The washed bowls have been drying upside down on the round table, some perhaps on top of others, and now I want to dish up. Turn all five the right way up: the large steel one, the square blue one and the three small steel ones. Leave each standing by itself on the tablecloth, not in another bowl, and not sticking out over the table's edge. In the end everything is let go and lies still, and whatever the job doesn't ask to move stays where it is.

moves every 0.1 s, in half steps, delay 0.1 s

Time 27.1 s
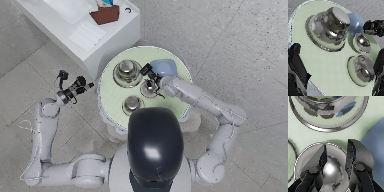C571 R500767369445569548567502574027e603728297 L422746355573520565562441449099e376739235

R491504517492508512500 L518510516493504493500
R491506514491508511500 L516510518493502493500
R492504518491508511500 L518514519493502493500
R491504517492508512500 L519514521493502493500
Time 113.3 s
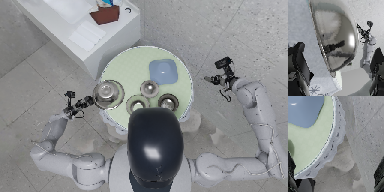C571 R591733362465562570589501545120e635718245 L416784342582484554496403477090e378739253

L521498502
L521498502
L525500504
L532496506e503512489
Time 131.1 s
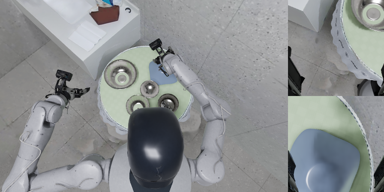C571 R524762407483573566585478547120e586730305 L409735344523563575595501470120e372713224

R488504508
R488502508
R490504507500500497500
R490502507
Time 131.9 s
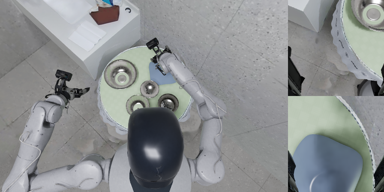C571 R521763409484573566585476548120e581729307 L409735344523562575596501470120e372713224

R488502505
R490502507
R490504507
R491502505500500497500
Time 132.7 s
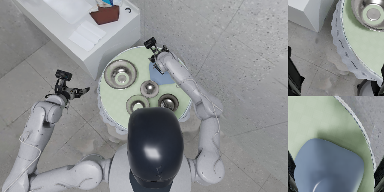C571 R518764411484574566584475548120e577729308 L409735344523562575596501470120e372713224

hold
R500524500501500499489
R497546500500500500489
R499562499500500500481
R500562500500500500487
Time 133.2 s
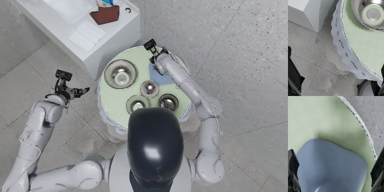C571 R518769411485573566584474548108e577731307 L409735344523562575596501470120e372713224

R499562499497500500481
R499560499497500500487
R507534480500496500492
R519512461
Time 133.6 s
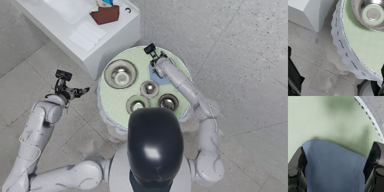C571 R517780411484573566584475548088e578735306 L409735344523562575596501470120e372713224

R531500448500482500500
R532498441500468500500
R542500440500466500500
R545500440500466500500
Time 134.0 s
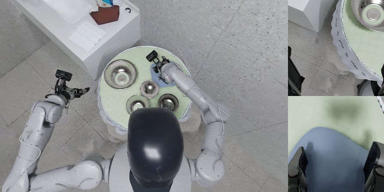C571 R521780400473573563574474562087e591737301 L409735344523562575596501470120e372713224

R548500443500466500500
R549498447500466500500
R550498454500468500500
R547498462500474500500
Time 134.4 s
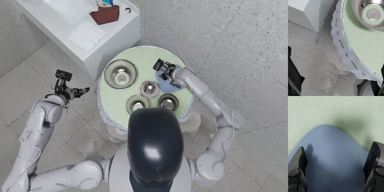C571 R528780388457573553555474580087e605737293 L409735344523562575596501470120e372713224

R541500471500480500500
R534500477499484501500
R529500484499488501500
R525500488500492500500
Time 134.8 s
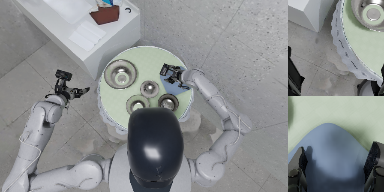C571 R534780382449573545541474587087e612735288 L409735344523562575596501470120e372713224

R522500491500494500500
R517500489500492500500
R516500491500494500500
R519502494500494500500e508506490
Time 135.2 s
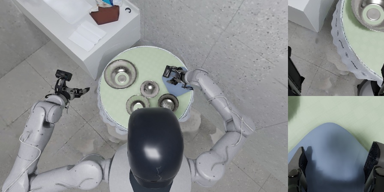C571 R537780379447573542536475590087e615735286 L409735344523562575596501470120e372713224

R517502492500494500500e506506492
R513500496
R507500499
hold
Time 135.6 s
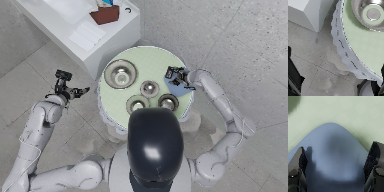C571 R540780378445573540533475591087e616735284 L409735344523562575596501470120e372713224

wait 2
R496466501
R487432504
R490430507492504512500
R494452503485510525500
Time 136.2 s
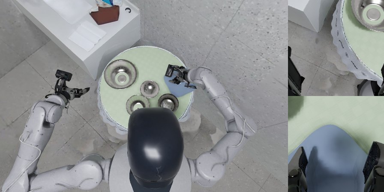C571 R539773378445573539534477591087e616733285 L409735344523562575596501470120e372713224

R514474501479514527500
R521476497479514527500
R531478496478514526500
R534480493478514526500
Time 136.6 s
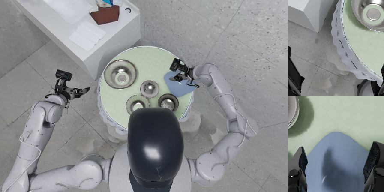C571 R539767377435568534543496590087e616732284 L409735344523562575596501470120e372713224

R539482492479516527495
R543486491479516527495
R549488488478516526495
R551488488478516526500
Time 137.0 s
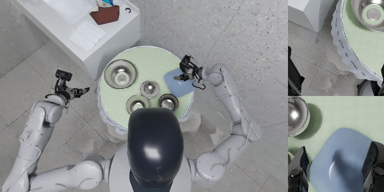C571 R547762374424557530550523583083e620732280 L409735344523562575596501470120e372713224

R554490485478514526500
R556492484476514527500
R556500484477516529500
R559508484478516526500
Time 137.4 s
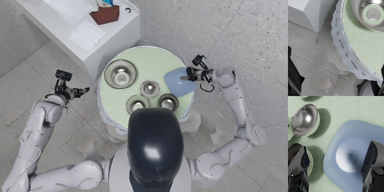C571 R556760371416546529551546573081e624732274 L409735344523562575596501470120e372713224

R560522483478514526500
R557528483478514526500
R557536483476516527495
R555538483476516527495
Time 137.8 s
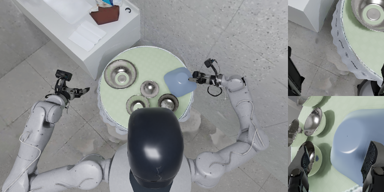C571 R567763368411533531545567559080e626733269 L409735344523562575596501470120e372713224

R553542481475514526500
R550540481475514526500
R547538484475514526500
R543540485476514527500e496528484
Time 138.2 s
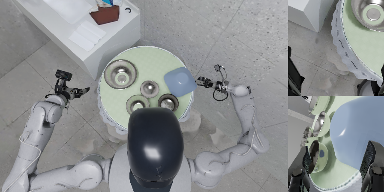C571 R577769364409520536535584542077e627736265 L409735344523562575596501470120e372713224

R537540488476514527500e494530487
R533540489476514527500
R524542491479512525495
R517540495482512522495
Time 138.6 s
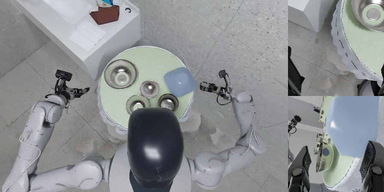C571 R585776362410509542521595525076e626741263 L409735344523562575596501470120e372713224

R510536496484510518500
R506520497491504508500
R501516499494502508500
R501514501494504511500
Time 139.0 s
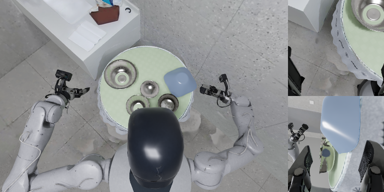C571 R587782361411504546512598515072e625744262 L409735344523562575596501470120e372713224

R500520500492504510500
R500516500493504507500
R501514501494504508500
R501514501494504508500
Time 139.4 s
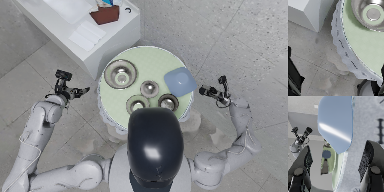C571 R588785361413501549506599510072e624746263 L409735344523562575596501470120e372713224

R500516500494504508500
R500508500497502506500
hold
hold
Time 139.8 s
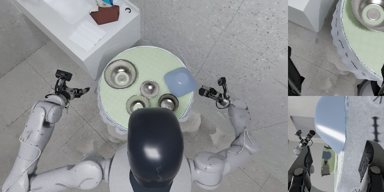C571 R588787361413499550503600507073e623748263 L409735344523562575596501470120e372713224

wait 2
R487500504
R474500505
R463502507
R464504508
